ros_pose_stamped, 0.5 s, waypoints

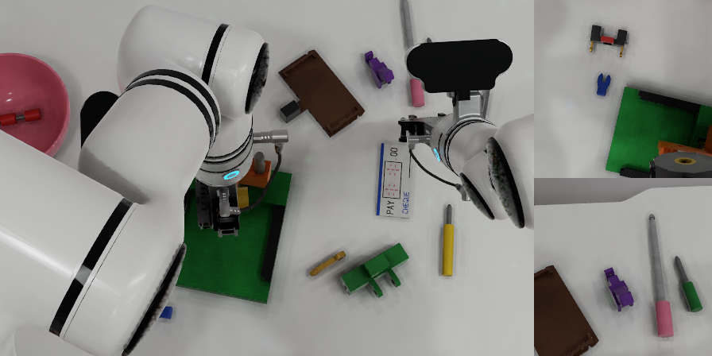R 462 -213 55, 48 -1 -88, -2 -100 0, 30. L 350 28 187, 2 0 -100, 100 -1 2, 44. Camera 102 9 1035, 30 -3 -95, -9 -100 0
right_pose: {position: {x: 0.4617, y: -0.2132, z: 0.0546}, orientation: {x: 0.969, y: -0.011, z: 0.245, w: 0.000}}
right_gripper: {position: 0.0297}
left_pose: {position: {x: 0.3500, y: 0.0278, z: 0.1875}, orientation: {x: 0.712, y: 0.702, z: 0.005, w: 0.007}}
left_gripper: {position: 0.0439}

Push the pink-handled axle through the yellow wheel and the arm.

right_pose: {position: {x: 0.4613, y: -0.2131, z: 0.0545}, orientation: {x: 0.970, y: -0.012, z: 0.245, w: 0.001}}
right_gripper: {position: 0.0285}
left_pose: {position: {x: 0.3411, y: 0.0172, z: 0.1905}, orientation: {x: 0.711, y: 0.703, z: 0.004, w: 0.007}}
left_gripper: {position: 0.0000}
